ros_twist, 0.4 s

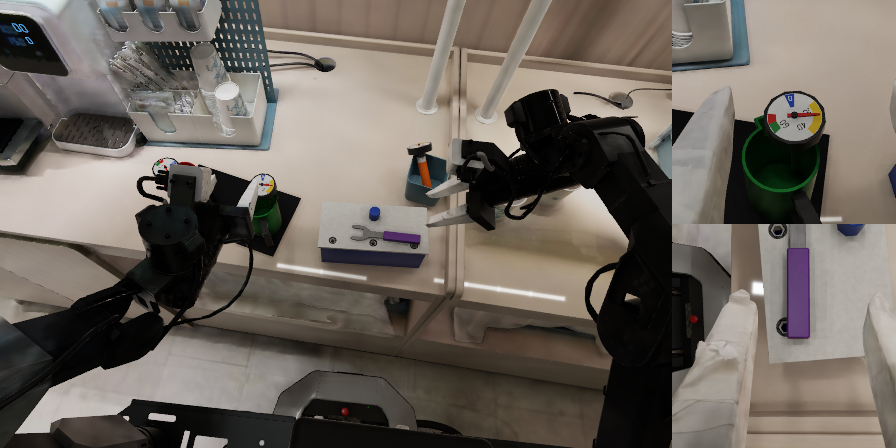R 389 -93 217, 3 68 -73, 100 -5 -1, 39. L 371 218 262, 95 -7 -31, -6 -100 5, 62. Camera 69 30 762, 45 4 -89, 10 -100 0

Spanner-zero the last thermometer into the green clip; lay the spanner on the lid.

finished: true
